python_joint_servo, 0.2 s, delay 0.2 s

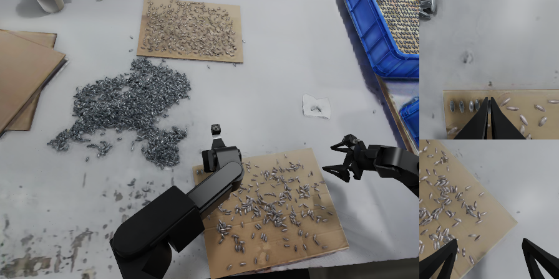R joints -42 47 54 -88 -58 23 49, 483 -194 113, 36 50 -79, 82 -57 1, 79. L joints 54 -27 -76 83 70 59 -60, 514 170 46, 28 4 -96, 10 -100 -1, 3. Camera 259 284 820, 39 -12 -91, -8 -99 10
right.servo_j([-0.741, 0.816, 0.937, -1.539, -1.013, 0.397, 0.853])
right.gripper.move(0.079)
left.servo_j([0.935, -0.474, -1.325, 1.449, 1.217, 1.024, -1.054])
left.gripper.move(0.003)

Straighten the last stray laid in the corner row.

right.gripper.move(0.080)
left.servo_j([0.894, -0.471, -1.301, 1.461, 1.218, 1.027, -1.025])
left.gripper.move(0.000)
